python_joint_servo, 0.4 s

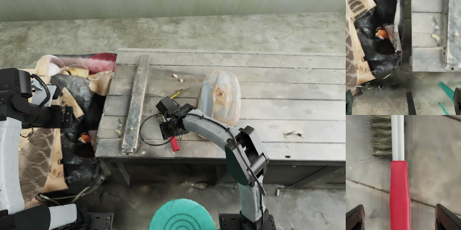R joints 41 118 93 -48 7 22, 361 -21 73, 31 10 -95, 31 -95 0, 67. L joints 14 77 97 -84 5 11, 272 361 296, 45 2 -89, 3 -100 -1, 98. Camera -83 -7 846, 57 -2 -82, 0 -100 2
right.servo_j([0.724, 2.054, 1.631, -0.844, 0.130, 0.382])
right.gripper.move(0.067)
left.servo_j([0.241, 1.340, 1.694, -1.463, 0.090, 0.190])
left.gripper.move(0.098)

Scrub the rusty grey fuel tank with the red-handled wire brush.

right.servo_j([0.731, 2.100, 1.575, -0.744, 0.134, 0.384])
right.gripper.move(0.060)
